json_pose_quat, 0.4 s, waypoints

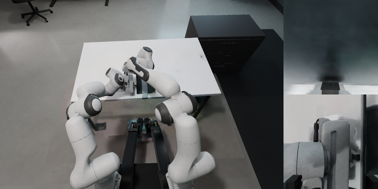R 689 68 164, -1 41 -91, 3 -91 -41, 78. L 693 53 17, 0 -70 -71, -100 -1 0, 0. Camera -129 11 1101, 56 -1 -83, -3 -100 -1
{"right": {"position": [0.689, 0.068, 0.164], "rotation": [0.211, -0.977, -0.014, 0.001], "gripper": 0.078}, "left": {"position": [0.693, 0.053, 0.017], "rotation": [0.269, 0.656, -0.652, 0.270], "gripper": 0.000}}

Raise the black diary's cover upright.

{"right": {"position": [0.691, 0.067, 0.164], "rotation": [0.208, -0.978, -0.012, 0.001]}, "left": {"position": [0.693, 0.048, 0.015], "rotation": [0.269, 0.655, -0.652, 0.270]}}
